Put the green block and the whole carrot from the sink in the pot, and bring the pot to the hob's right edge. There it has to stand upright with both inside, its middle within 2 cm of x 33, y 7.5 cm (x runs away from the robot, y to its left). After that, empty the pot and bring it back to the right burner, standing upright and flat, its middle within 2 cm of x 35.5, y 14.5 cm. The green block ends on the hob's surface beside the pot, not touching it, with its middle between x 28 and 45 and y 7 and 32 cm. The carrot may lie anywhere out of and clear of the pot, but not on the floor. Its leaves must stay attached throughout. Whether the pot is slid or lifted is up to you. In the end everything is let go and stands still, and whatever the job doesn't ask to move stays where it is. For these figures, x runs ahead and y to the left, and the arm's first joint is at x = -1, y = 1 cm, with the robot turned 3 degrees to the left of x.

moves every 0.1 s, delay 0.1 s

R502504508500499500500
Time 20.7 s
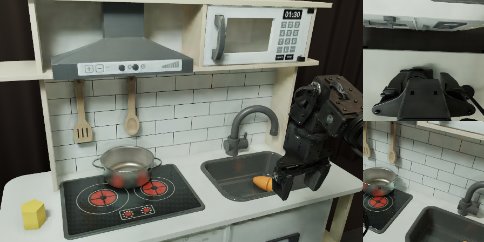C523 R550574354498599510410503456050

R504506516501497500500
R507510527500496499500
R508512532499495499500
R508512530498496500500
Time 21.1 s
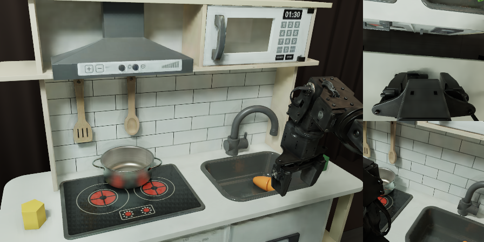C523 R552577363499600510414504450050

R508512529498497500500
R508513532499496500500
R508512533500495500500
R508513533499495499500
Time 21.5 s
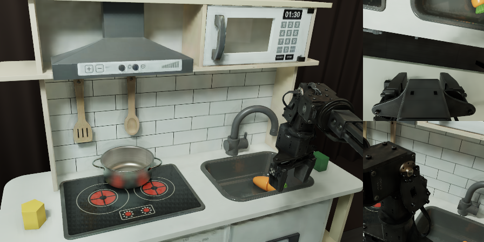C523 R554583375499600506417503444050

R508513534499495499500
R508513533499495500500
R509513533499495500500
R509513534499495500500
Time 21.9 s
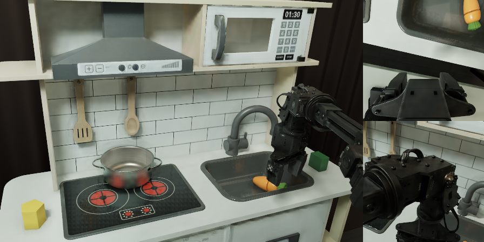C523 R557588388500600504421502438050

R508513533499495500500
R508515534498494500500
R508515534499494500500
R508514533499495499500
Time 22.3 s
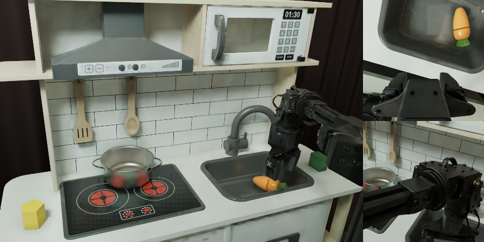C523 R560594401500600501426501432050

R509514533499495499500
R509515534499494500500
R510516532499494500500
R509516529499495500500
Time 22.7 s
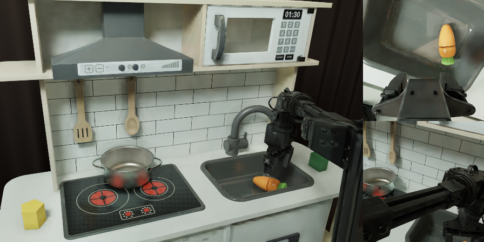C523 R562599414500600500432500427050

R508515524499496499500
R507513519499496499500
R506509516499496500500
R506507513500497500500
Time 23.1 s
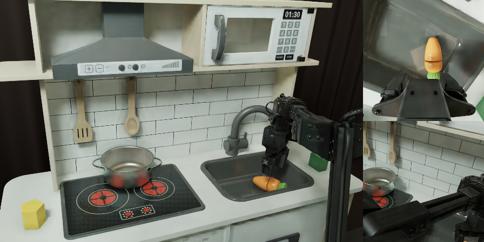C523 R564605423500600499435499424050

R504503507
R503502504500498500500
R503502505
R503503505501497500500
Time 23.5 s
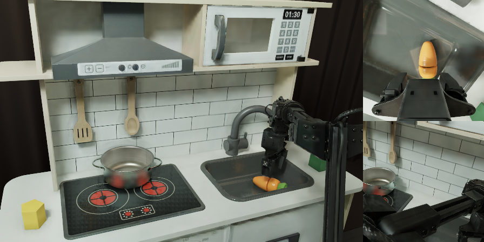C523 R565607425500600497436498423050

R503503505501497499500
R504503505
R504503505501498500500
R504502504
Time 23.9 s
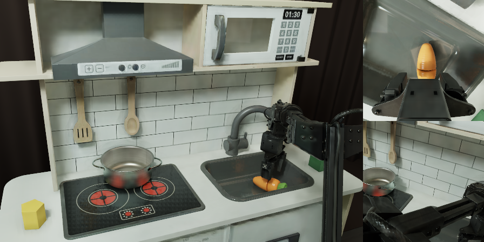C523 R565610426500600496438497422050

R503499503
R503497503
R503496502
R502496502
R503496502
R503496502
R503496502
R503496502
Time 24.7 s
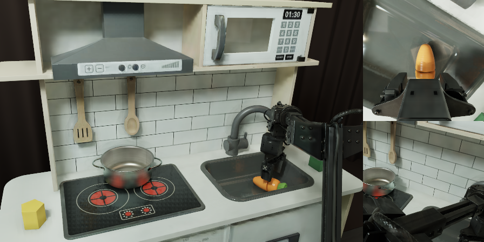C523 R565611426500600495438496421050

R501497502
R501497501
R501497501
R501497501
R501497501
R500497501
R500497501
R501498501
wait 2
R501509497
R500520495
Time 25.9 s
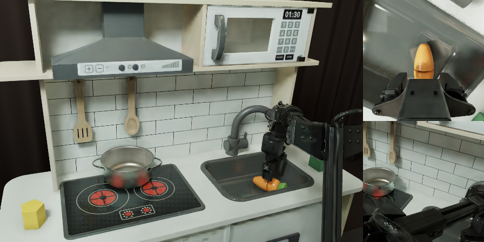C523 R566611428500600499439500421050

R500521495
R500519496
R500516498
R500515498
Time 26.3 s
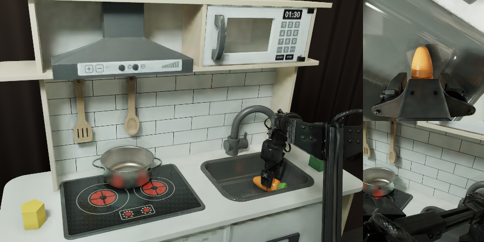C523 R566617427501600501439501421050

R500510498498500500494
R500506497498500500494
R500502498499500500488
R500502498499500500488
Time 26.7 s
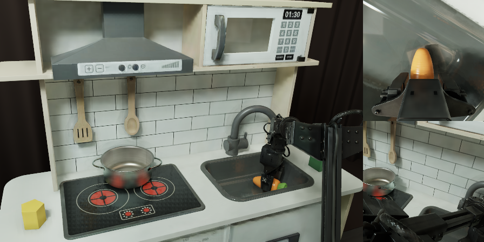C523 R566619427500600500439500421041

R500502498499500500488
R500502498499500500488
R500502498499500500494
R500502498499500500494
